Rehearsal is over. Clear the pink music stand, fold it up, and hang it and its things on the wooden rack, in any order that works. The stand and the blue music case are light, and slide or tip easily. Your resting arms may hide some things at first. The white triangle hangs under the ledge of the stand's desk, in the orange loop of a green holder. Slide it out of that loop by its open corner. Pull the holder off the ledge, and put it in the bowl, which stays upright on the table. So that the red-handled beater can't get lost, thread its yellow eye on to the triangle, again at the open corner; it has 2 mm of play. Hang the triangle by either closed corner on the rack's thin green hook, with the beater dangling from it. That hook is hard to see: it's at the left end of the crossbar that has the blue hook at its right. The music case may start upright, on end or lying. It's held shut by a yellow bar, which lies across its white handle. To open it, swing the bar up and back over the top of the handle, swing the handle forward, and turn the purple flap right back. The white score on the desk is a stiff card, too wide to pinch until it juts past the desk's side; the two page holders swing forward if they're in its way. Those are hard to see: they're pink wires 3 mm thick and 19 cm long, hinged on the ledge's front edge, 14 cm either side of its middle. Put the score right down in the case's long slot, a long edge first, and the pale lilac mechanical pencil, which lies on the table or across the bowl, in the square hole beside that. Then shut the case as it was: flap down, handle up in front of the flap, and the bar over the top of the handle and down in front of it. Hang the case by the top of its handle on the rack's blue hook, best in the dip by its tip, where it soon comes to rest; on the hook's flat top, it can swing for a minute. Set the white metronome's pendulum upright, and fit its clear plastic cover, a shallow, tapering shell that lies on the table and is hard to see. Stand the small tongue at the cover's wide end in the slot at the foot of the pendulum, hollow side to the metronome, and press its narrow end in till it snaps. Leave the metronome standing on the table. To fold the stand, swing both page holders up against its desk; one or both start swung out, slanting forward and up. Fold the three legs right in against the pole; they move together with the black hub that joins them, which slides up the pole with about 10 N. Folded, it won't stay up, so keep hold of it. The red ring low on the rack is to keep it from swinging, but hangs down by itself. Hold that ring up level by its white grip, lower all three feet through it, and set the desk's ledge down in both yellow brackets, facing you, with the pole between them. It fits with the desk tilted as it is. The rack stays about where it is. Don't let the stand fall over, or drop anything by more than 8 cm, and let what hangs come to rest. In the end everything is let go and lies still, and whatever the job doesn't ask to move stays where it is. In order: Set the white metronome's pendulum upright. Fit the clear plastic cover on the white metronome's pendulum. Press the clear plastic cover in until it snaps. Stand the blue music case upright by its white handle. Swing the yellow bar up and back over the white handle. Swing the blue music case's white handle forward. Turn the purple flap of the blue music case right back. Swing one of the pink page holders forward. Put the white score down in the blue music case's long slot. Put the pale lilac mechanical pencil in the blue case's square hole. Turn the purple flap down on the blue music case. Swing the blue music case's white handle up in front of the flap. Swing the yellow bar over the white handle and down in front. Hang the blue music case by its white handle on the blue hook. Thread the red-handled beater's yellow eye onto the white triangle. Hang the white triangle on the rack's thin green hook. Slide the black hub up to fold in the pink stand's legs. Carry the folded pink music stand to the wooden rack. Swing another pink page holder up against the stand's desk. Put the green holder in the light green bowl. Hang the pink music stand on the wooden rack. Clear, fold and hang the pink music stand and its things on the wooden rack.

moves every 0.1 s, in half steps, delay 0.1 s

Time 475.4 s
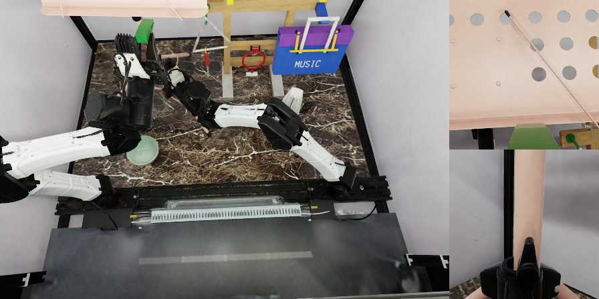C567 R443661396436478573575499566019 L455598362507465593600503494024

R491590506487502475490
R490592508487502475490
R491592506487502475490
R491590506487502475490
R491592506487502475490
R491592506487502475490 L483522496497500501490
R491592506487502475490 L466546494496498502490
R491590506487502475490 L467542493
